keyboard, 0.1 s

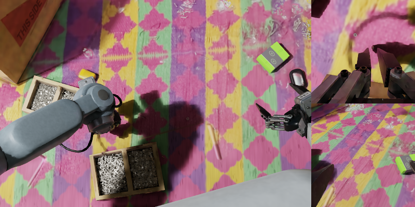R 294 952 284, -41 57 71, 86 -1 51, 101. L -141 1161 234, 0 100 0, 92 1 39, 12. Camera 1183, 0 96 26, 100 0 0

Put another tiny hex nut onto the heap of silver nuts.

L> f2
